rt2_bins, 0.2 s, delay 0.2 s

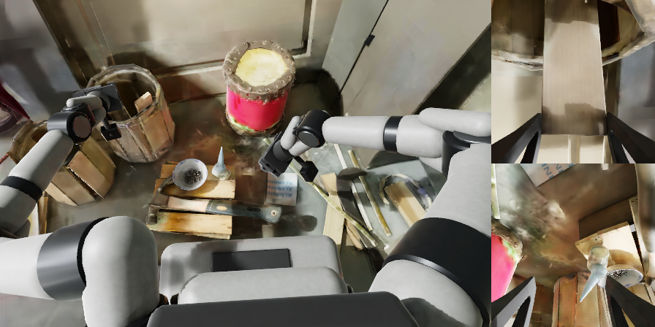R 398 -74 245, 21 30 -93, -81 58 1, 60. L 596 387 340, 81 23 -54, -26 97 2, 56. Camera 14 21 990, 45 -3 -89, -7 -100 0

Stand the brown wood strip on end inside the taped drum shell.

0 128 128 128 128 128 128 82 128 128 116 128 128 128 212
